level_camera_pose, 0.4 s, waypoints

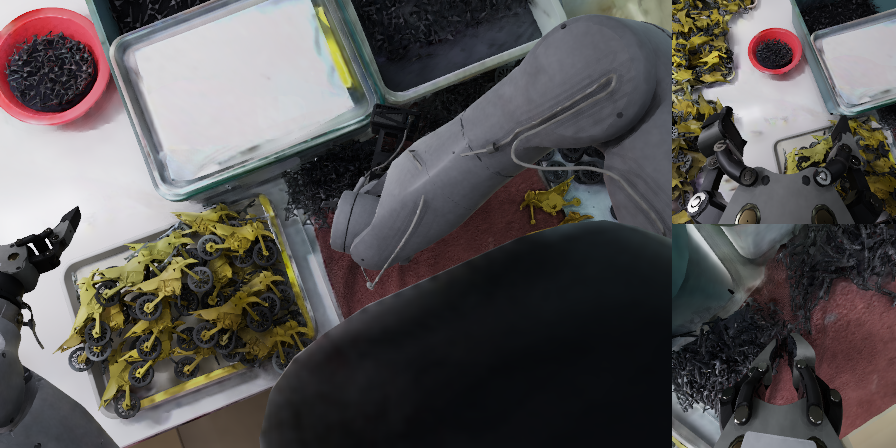R 101 918 224, 21 84 50, 97 -11 -23, 13. L -394 732 124, -10 56 82, 99 1 11, 121. Camera 944, 0 99 15, 100 0 0
R525730306521584550597489477013 L401683281490556582599501511121

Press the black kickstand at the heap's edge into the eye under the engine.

hold
